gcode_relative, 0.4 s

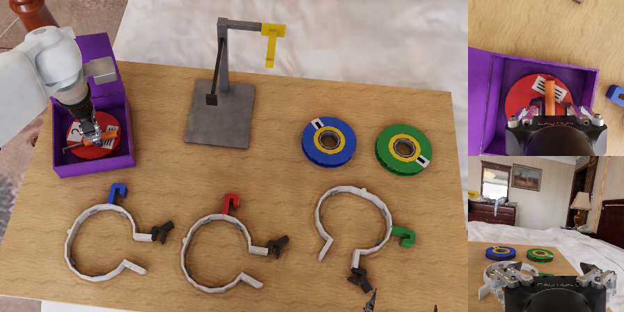R 339 -308 228, 98 -16 -9, -15 -98 12, 101. L 597 359 139, 0 -1 -100, -86 -50 0, 35. Camera 151 -32 1072, 44 7 -90, 17 -99 0

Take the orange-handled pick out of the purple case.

T2 G91 G1 X0.2 Y0.1 Z-0.5 A-0.1 B0.3 C0.2 S0.0
